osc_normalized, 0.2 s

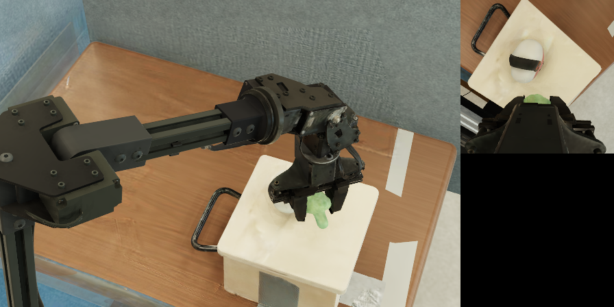R 286 -165 150, 0 -1 -100, 69 -73 1, 30. Camera -190 -299 800, 58 29 -76, 44 -90 0

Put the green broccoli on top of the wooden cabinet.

[-0.006, -0.015, -0.037, 0.000, 0.000, 0.000, 0.13]
